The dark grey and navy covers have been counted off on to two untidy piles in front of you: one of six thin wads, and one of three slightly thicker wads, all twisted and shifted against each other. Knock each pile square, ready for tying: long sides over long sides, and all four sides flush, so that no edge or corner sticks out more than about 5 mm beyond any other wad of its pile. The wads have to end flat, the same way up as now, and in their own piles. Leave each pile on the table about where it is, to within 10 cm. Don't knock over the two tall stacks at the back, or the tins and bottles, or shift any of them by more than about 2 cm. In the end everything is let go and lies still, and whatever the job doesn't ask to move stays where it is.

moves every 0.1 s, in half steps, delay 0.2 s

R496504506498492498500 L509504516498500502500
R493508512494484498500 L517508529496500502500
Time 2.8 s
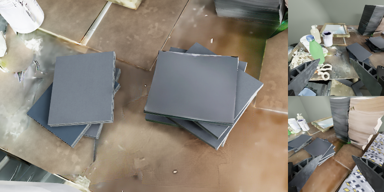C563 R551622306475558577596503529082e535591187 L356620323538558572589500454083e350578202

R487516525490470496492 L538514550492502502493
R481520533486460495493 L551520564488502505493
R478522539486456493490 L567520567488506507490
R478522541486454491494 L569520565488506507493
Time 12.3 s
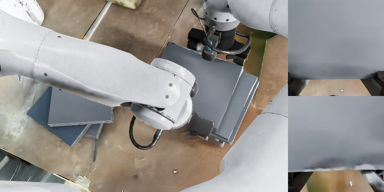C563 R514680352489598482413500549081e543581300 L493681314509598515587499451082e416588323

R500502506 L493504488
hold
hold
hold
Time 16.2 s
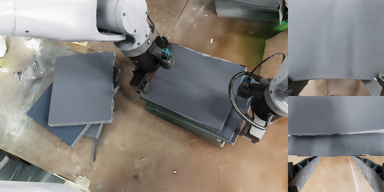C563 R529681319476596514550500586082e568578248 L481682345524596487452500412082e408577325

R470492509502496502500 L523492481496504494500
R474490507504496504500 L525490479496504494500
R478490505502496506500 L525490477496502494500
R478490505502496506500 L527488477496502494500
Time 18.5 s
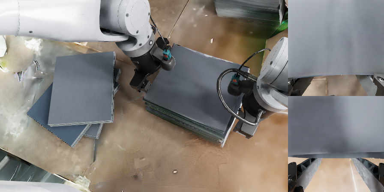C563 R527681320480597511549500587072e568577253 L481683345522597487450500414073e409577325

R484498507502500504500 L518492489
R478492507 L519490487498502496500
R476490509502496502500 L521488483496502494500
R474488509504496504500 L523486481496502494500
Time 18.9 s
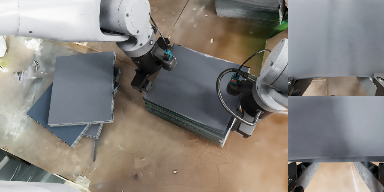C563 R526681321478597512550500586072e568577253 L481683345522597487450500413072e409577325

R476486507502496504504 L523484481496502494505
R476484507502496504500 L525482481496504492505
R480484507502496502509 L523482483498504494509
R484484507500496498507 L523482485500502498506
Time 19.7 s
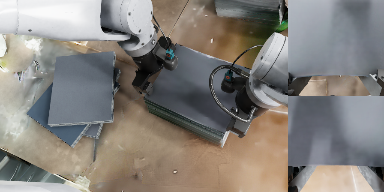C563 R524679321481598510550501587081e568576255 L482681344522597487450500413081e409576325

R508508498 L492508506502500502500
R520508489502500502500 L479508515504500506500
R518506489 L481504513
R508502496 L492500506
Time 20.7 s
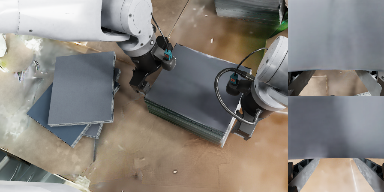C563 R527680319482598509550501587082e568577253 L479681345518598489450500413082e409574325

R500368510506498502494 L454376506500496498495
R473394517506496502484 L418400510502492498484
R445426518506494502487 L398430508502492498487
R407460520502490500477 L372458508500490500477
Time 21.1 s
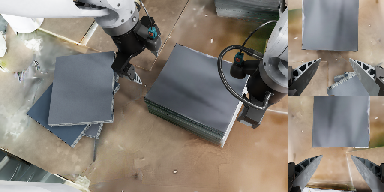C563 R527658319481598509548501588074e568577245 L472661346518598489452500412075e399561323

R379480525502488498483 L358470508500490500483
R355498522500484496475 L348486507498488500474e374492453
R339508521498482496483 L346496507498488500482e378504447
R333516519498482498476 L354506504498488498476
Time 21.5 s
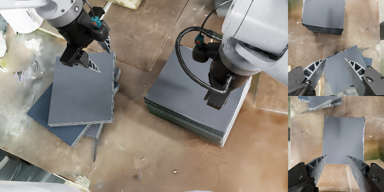C563 R507650324480597511545500589045e566572257 L446652348519598491457500410046e377552317

R333518519498482498484 L358508504500488498484
R351516519498484496482e402478638 L376510503500490500482
R365514518500486498490e397484617 L392510505500490500490
R400510512502490498493 L426506503500492500493
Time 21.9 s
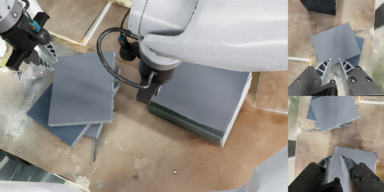C563 R475652329479598508538501593016e554566286 L417654349520598492463500407016e357554306

R432508505500492498500 L450504502
R466506501e463484526 L478502501
R486504501e480484511 L490500502
L498498502
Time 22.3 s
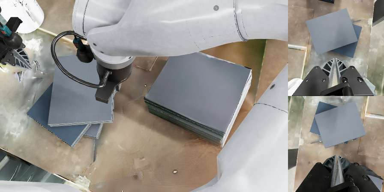C563 R458654331479598507533500594003e541564301 L403655349520598493467500406003e349555300

hold
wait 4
R500522500 L500522500
R500544498 L500542500
R500580494e475514521 L500578496
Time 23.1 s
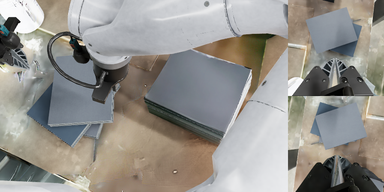C563 R457654332480598507532500595002e538563302 L402655350520598493467500405003e349556300

R500602494e465520528 L500600496
R504606494 L498608492
R502602494 L500602494
R488570495 L506568492498500498500
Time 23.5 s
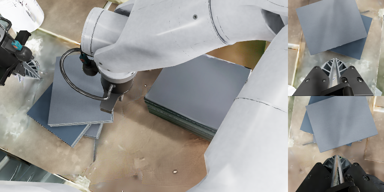C563 R457669332479598508532499595002e534566306 L402671350520598494468501405003e351561304

R478540499498500502500e469516517 L512538489
R460512508502500506500e467502517 L524512493498500496500
R457502514502498504500 L532500491498500494500
R458492512502498506500 L530496493498502494500
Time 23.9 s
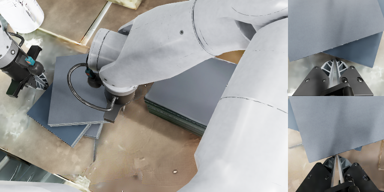C563 R454681333479597507533500594002e529572309 L403682349521597493468500405003e354567308

R468490507502498506500 L526496491
R482494503502500504511 L520496493500502496511
R486496503500500502511 L520496493500502496511e496506498
R488496507500496502520 L519496487498498496521
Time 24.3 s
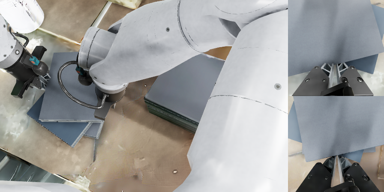C563 R448681335476597508532500595004e525572311 L406682348523597492468500405005e354568309

R489494513502492504516 L519494483498494496515
R491494520504484504525 L519494475498488494524
R491492530506480504519e478478507 L519494469496482494517
R490492540508476504526e472476507 L521492467496478494525
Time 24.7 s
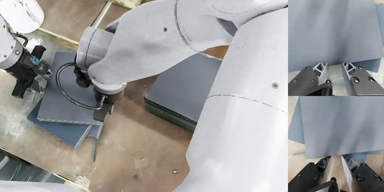C563 R448681333476597504527503596026e524572311 L406682348523597494472501404028e353568308

R500500500500500500517 L500500500500500500517
R500500500500500500509 L500500500500500500510
L498502500500494502500
L504500494
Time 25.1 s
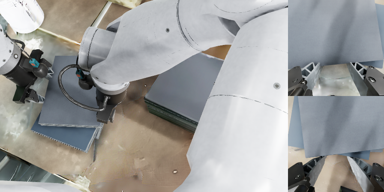C563 R450681331478598502526504596055e525572311 L407681345525597495479500402055e351568306

hold
hold
L494500500500502500496
R500500502502500500500 L486500501500504500500
R500502502504502502476 L484504497500508500477
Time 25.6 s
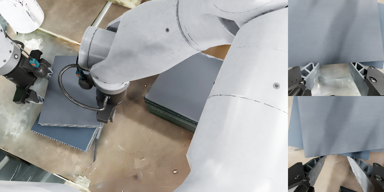C563 R450681331478598502526504597055e524572311 L407681345524597495481500402056e350568305

R502506500506502502476 L488506493500510502479
R500508498504502502479e496494502 L496508492500510502481
R496506498502500500491e490492504 L504506492500508500491
R488498505504498500500 L514502489500506500495
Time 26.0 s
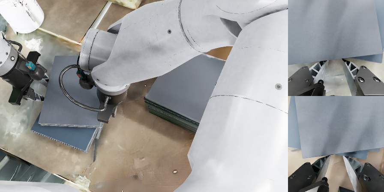C563 R450681332477597505527501596031e525572311 L404682344523597494476500403032e350568305

R478494507 L522498489500504498500
R478494507502500504500 L522496493
R478492507502498506500 L516496495500500498500
R480492509502496506511 L516496491498498496511
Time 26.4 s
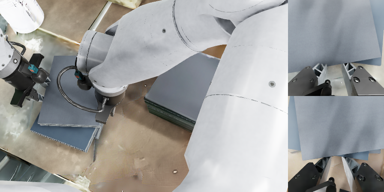C563 R448681332478597506527500596025e523571312 L406682343523597494473500404026e350568305

R480492511502492506511 L516494489498496496511
R481490517504490504519 L513494487498492498519
R483490519506488504515 L515494483498490498514
R485488521504486504522 L517492481498490496522
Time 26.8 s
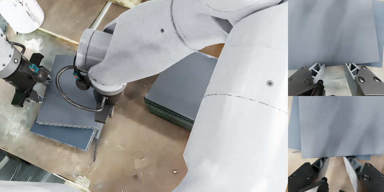C563 R448681332477597504524502597037e522571312 L406682343523597495476500403038e350568305

R485488519502486504515 L517492483500488496514
R485490521506486504520 L515492483500488496520
R487490521506486502514 L515492481498490498514
R487490519504490502517 L515494481498492498518
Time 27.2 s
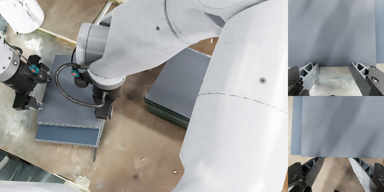C563 R447680334477597501515502599062e520569313 L406681341523597498486501401063e348568303

R485492519504492502511 L517496481498494498512
R489496513504496502507 L515500483496500498507
R490502510 L513504485496504498500
R506504510504502502500 L499506488496504498500
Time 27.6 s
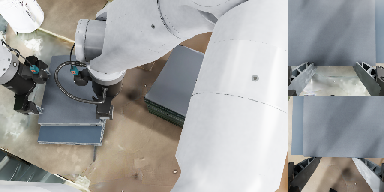C563 R447680335478598500509502600079e518568313 L406681341521598501492502400080e347568302

R520506507504502500500 L485506489
R518504505 L486504491
R508502500 L492502500
hold
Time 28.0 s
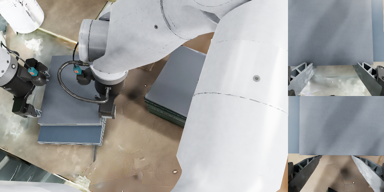C563 R449681336478598502509500600081e519568313 L405682339522598498491500400082e346568301

hold
hold
hold
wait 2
R512470495500506500500 L488470507500506502500
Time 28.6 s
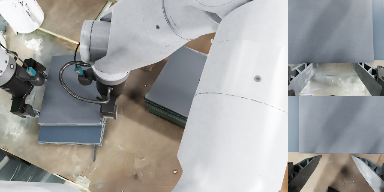C563 R450681336478598502509500600081e520567312 L404682339522598498491500400082e346568301

R524440491500512500500 L475438515500512502500
R523424481502526500500 L474426541502524500500
R521426471502538500500 L478430557502536500500
R504450448500552502500 L497452576504554504500
R493472438500566502500 L516472587504566506500
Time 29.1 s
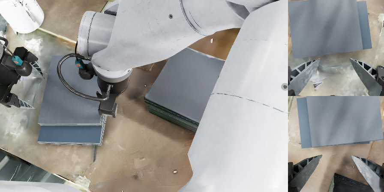C563 R453672334480598504520500598081e526562309 L401673342522597494480499402082e345564299

R474492417498576502500e486504509 L536490587506576510500
R458496410498582500500e451504526 L548498586511580512500
R434500409498586496500 L569500575510586510500
R412502410498584498500 L583500566512590507500
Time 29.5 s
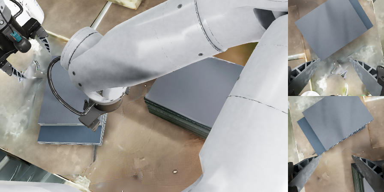C563 R451665322483597516569500572081e529563307 L404665360513599489432500426082e361560311

R399504426498576502500 L590502544510584506500
R395504441498568502500 L589502526508578502500
R414504462498548502500e403566514 L567502513504556500500e545520516
R433502473496532502500e432552505 L546500504500536500500e527518511
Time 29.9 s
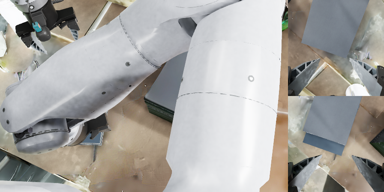C563 R437664309497597523599499517081e509571315 L420665371501600492402500481082e379562321

R465504486496516502500 L522502501500516500500
R484502493 L510500502
R496502496
R496500496
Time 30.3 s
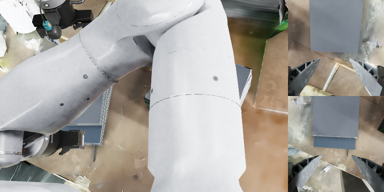C563 R427665305501598522600500496081e496579317 L428665372500600493400500503082e385565323

R496500498
R496500498
R498500498
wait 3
R490530498500506500500 L504530498500506500500
R482562499500510500500 L508560498500512500500
R488586497498508498500 L508586490496510500500
R496592496 L506594490494504500500
R502560510 L499562478484502503500
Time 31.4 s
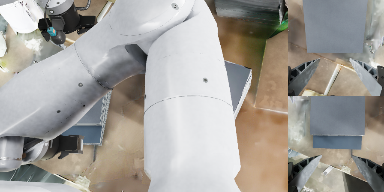C563 R424672305501598522600501492081e493583317 L429673373500600494400500508082e386569324

R505524522e510524498 L497526468474500503500
R504504542502504500500e520512499 L497504478480500503500
R508502550 L497504482490500502500
R508498554 L497502482
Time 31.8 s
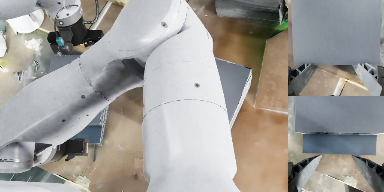C563 R423682308502598521600500492081e492590316 L429682368499598482400501509082e391577325

R509496566506506502500 L497500480
R509494562508506502500 L497500482496502500500
R508494544506506500500 L499500482494502500500
R503496528506506500500 L501502484494504500500
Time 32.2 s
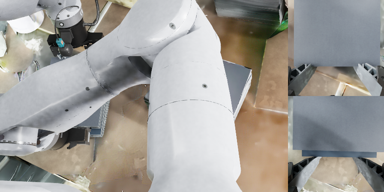C563 R424682313502598520600500492082e494590316 L429682366499598480400500509082e392577325

R501496522504508500500 L503502486496506500500
R499496518504510500500 L507502488498510500500
R497496518504512500500 L509502488498512500500
R499496514502510500500 L508502490496510500500
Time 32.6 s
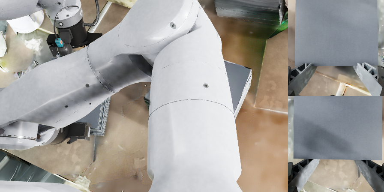C563 R424681317502598521599501489082e494590316 L429682365498598479401500511082e392577325

R499498512502506500500 L504502492496506500500
R500498496 L502504506506502500500
R499500480500502498500 L503502520514500499500
R499502480e498512498 L501498514510500500500
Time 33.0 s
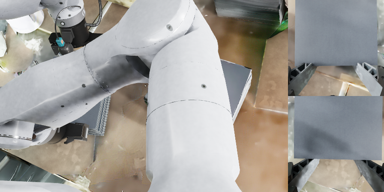C563 R423681317503598522599501484082e493590316 L430682365497598480401500516083e392577325

R500502490e502512498 L500498504
hold
hold
hold
